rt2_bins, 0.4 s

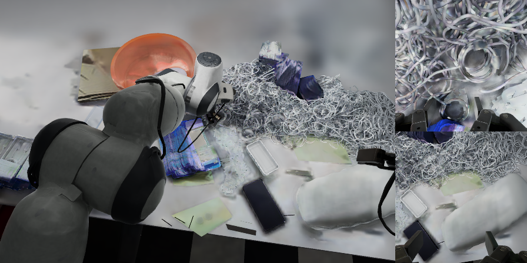R 399 -361 345, 33 -6 -94, -17 -98 0, 88. L 660 62 11, 0 0 -100, -59 -81 0, 58. Camera 152 30 898, 46 6 -89, 12 -99 0

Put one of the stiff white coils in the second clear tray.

0 128 128 128 128 128 128 1 126 130 128 128 128 128 87
